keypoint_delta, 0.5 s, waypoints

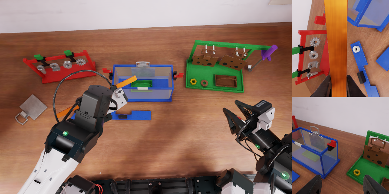R 259 544 171, -51 20 83, 85 0 53, 43. L -164 581 218, -16 70 70, 40 69 -60, 16. Camera 797, 0 94 35, 100 0 0

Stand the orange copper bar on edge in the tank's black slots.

R500500500496500498504500502 L635535577507380584534389550
